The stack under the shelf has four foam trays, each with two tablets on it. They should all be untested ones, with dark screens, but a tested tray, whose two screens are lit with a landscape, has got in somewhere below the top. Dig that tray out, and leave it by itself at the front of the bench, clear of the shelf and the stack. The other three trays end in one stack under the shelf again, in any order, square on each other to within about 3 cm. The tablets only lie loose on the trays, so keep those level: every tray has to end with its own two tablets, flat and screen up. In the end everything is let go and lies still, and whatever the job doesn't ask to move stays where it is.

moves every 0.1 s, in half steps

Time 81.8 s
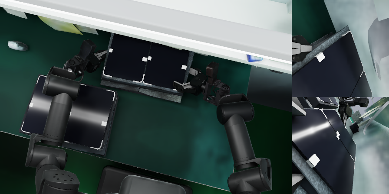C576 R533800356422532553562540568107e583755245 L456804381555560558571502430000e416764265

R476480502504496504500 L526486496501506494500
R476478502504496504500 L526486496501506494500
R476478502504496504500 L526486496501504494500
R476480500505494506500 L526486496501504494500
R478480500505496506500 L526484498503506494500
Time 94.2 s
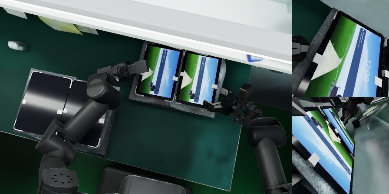C576 R566803334426535557567540563107e604750222 L490807360539584538524530408000e424764270

R527488385502498504500e536494388 L585488374496494478500
R518496374 L574496365494496476500
R514500370502496504500 L567498357492496477500
R504504367502496504500 L559502356492496479500
R499508365 L553504354494496478500
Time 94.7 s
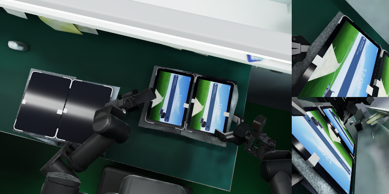C576 R575804307427534559568539562107e612744198 L500808333545580540537524410000e426773250

R496514368e512458411 L547510355492498481500
R492516372e505460421 L543512355492500481500
R489516379 L540514366492502483500
R485516385 L536514372493504487500
R483518401 L532512389495504488500e477482422
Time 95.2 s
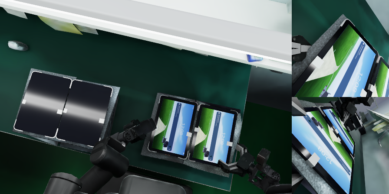C576 R577810275427534559568539562107e615733180 L503814301549577541546517413000e424774220

R482518415 L531510401497506490500e472480436
R482516435 L533510419497510490500
R483516451 L532510435497508490500
R483514473e482518482 L530510457497508490500
R481518488500498504500e479526486 L529514471495508492500
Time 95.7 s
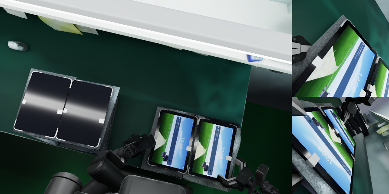C576 R577816263426535558568540562107e613733175 L503820289550577541546517413000e420770209

R486510495498498504500 L525508484495506494500e495502513
R488504497496498502500 L521504486493504495500e494504517
R498498498 L507498493496502496500
R508494499498500500500 L492498501496500500500
R522484496496500500500 L480488504
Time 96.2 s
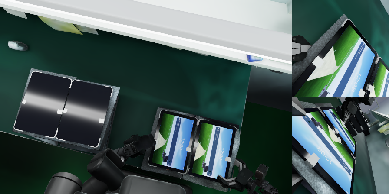C576 R578817262426536558568542560107e612734175 L502821289550578538545514412000e418770212

R533476493 L469478511496500500500
R524484494 L475484510
R508496497 L489494507
hold
hold
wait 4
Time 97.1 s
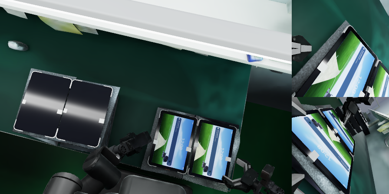C576 R582815261427537557568543560107e615729176 L499819290550579537546513412000e416770213

R508488499 L492482503
R514478497 L484466505
R515466507498494500500 L480442518
R511460515498490500500 L474430525
R503454534500484500500 L466414539506498497500
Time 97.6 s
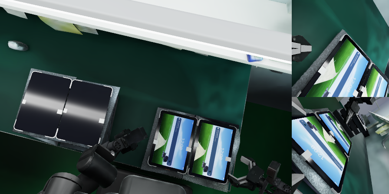C576 R584808263424537553565544562107e618724179 L494807293550579536546511412000e412769219

R492454543500480500500 L456410548506496495500
R476452563502478500500 L441406556506494495500
R462454570504476498500 L433406560506494497500
R441456576504478500500 L416410564508492497500
R429458577504480502500 L406414567510492495500e475486512
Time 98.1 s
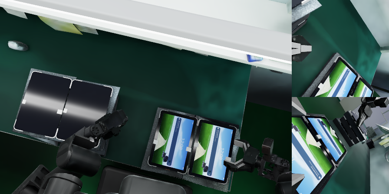C576 R577799276416538538553544572107e620727185 L480787304551576540549512414000e405767230

R410460571504482502500 L385426561508490495500e480486482
R400462566504486500500 L375438556506490495500
R386466551504492500500 L358452549506488495500
R377468540e470558523 L347460542506486497500
R366474525502502502500e461564514 L336472533504486498500
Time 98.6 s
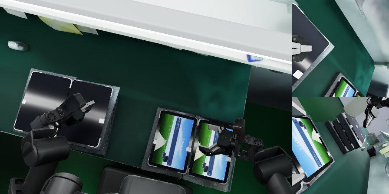C576 R548791290413538531547543577107e613742194 L446770317553571546554514417000e401764222

R360472523502506504500 L336478529506488495500
R355476514500508502500 L331490524506486495500
R350478506502510502500 L331496518504486496500
R349482500502512504500 L337506513503488494500
R349486498500512504500e406580509 L342510511503488494500
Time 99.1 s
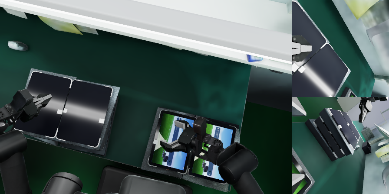C576 R512788294417538541555543572107e599758198 L406769322553566553561514422000e400763218

R351486496500512502500e392578508 L352520508504490496500e462472500
R353484494500514504500 L358526505504490496500e456466500
R361490493500512504500 L369540500500492496500
R365494491498512502500 L384546501500492496500
R379498495498510502500 L406554501502494496500
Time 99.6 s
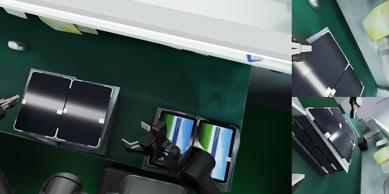C576 R479786294423537552564543564107e574772201 L375777323552563558566514426000e393757221

R387498495498508502500 L420560501502494496500
R408504503 L442566501e481486516
R414502506 L460568504e483486516
R441508512 L480564500
R453506510 L490556501
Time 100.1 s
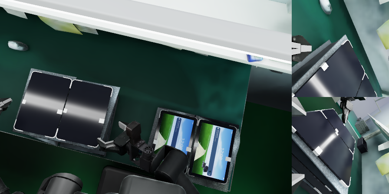C576 R459786295424537554565544562107e558776205 L363790324551562560568514428000e390755225

R476506506 L498532500
R490500503e507500511 L500514498
Re513498507
hold
hold
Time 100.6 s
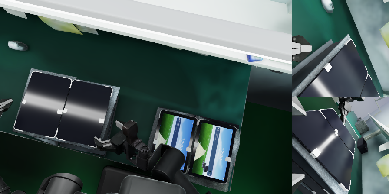C576 R457787296424537554565544562107e557776207 L363793324551562560568514428000e390755226

hold
hold
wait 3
R492512501 L510502499
R482522504 L520502496
R468524505 L531510493
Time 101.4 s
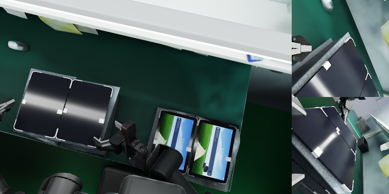C576 R455790297425537554566543562107e556776208 L366794323551562560568514428000e391757225

R461518508e490498527 L535516493
R460508504e493498531 L537512490
R464502503502498502500 L537504490
R470490497 L530500495500504498500
R477486490500496504500 L524500498500506496500
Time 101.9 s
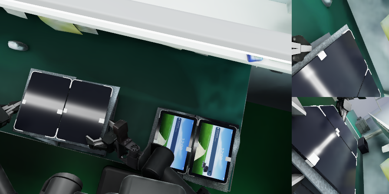C576 R448792298425537555566543562107e554775212 L372796322550562560568514428000e395759220

R479480490501494506500e512496523 L522494500502508496500
R479472492501494508500e517496529 L522490500502506496500
R479466490505494506500 L522480500506506495500
R479456490509496505500 L522470502508508495500
R477452486509494505500 L522466502510508495500
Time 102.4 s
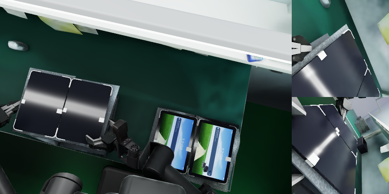C576 R448790299425536556567541562107e557775216 L372794322551560562569515429000e395759220

R479454486507494507500e512494523 L522468502508508495500
R479464486505494508500e510496521 L522478500506508495500
R479472486503494506500 L522486500504508496500
R479474486501494506500 L522490500502508498500
R477474486501494506500 L522490500502508498500
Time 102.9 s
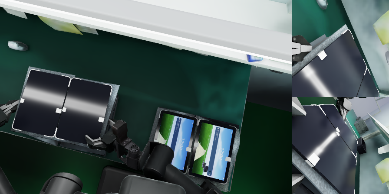C576 R448788299426536556567540563107e559774218 L372792322551559563569516429000e395759220

R477474488503494508500 L520490500502508498500
R477472488503494508500 L520492500502508498500
R477474486501494508500 L520492500502508498500
R477474486501494508500 L522492500502508498500
R477474486501494508500 L522492500502508498500
R477474486501494508500 L522492500502508498500
R477474486501494508500 L522492500502508496500
R477474486501494508500 L522492502502508496500
R477474486501494508500 L522492502502508498500
R477474486501494508500 L522490502502508498500
R477474486501494508500 L522490502502506498500
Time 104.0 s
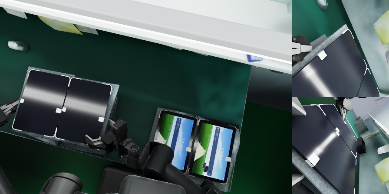C576 R448788299426535557567540563107e559774218 L372792322551559563569516429000e395759220

R494468497501494508500 L538484515502508498500
R509462509501494508500 L555478525504508496500
R533458531503494508500 L581476545504510496500
R548458544503494506500 L596476555502510498500
R566458560503496506500e552480539 L615474568502514502500
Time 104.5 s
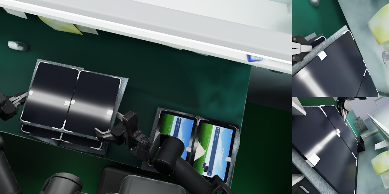C576 R459785307425536555566541563107e566772222 L383789331551559562569516429000e397761223

R575458569503496506500e556476541 L624474575502516504500
R588464578505498506500 L636474584503520508500
R594466582505498506500 L645474587503524514500
R600472583 L651476588502528518500
R603472587 L653478588500530520500
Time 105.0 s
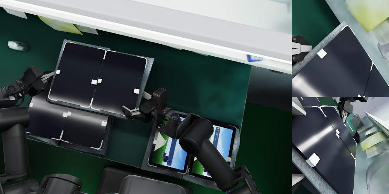C576 R486782328425535556566541564107e579765230 L409786353548567556558524422000e397761239

R602476585502500504500 L653480588500532522500
R602478583 L653484586500534522500
R595486575 L646494579498534522500e513462619
R593490572504498504500e511478527 L641500573498534522500e529462618
R582506561504498504500e500488522 L630514562498534522500
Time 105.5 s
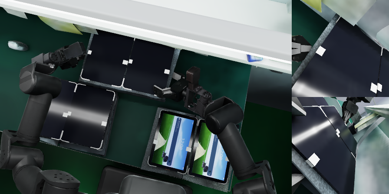C576 R513783346426535557567540563107e587758237 L436786373543578545535532412000e399754265

R573518551505500506500 L621526553500532520500
R558540537505500506500 L608546538500528516500
R549556526 L599560525497524512500
R530568515 L582568516497518508500
R519566514 L572566513500516504500
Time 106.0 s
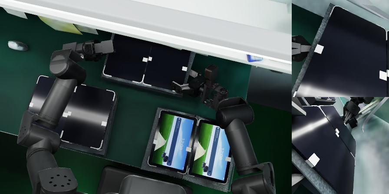C576 R532798355427534559568540562107e586756240 L456801382537586536512534407000e413752280

R507556511 L559562509500510500500
R503552510 L555558503500506496500
R495538509 L546544502502506496500
R487528507 L540534500502506496500
R480516506 L532522501499504494500
